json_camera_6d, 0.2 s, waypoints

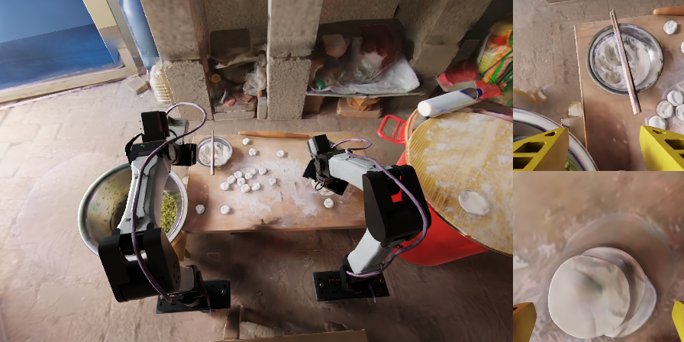R 244 34 940, 24 22 95, 85 43 -32, 91. L -223 -57 812, 6 -10 99, 100 6 -5, 48. Camera 852, -1 -54 -84
{"right": {"position": [0.244, 0.034, 0.940], "rotation": [0.472, -0.878, 0.082, 0.847, 0.426, -0.316], "gripper": 0.091}, "left": {"position": [-0.223, -0.057, 0.812], "rotation": [0.055, -0.993, -0.103, 0.997, 0.060, -0.050], "gripper": 0.048}}

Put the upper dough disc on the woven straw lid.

{"right": {"position": [0.242, 0.042, 0.961], "rotation": [0.465, -0.882, 0.077, 0.857, 0.426, -0.290], "gripper": 0.092}, "left": {"position": [-0.223, -0.057, 0.812], "rotation": [0.055, -0.993, -0.102, 0.997, 0.060, -0.051], "gripper": 0.049}}
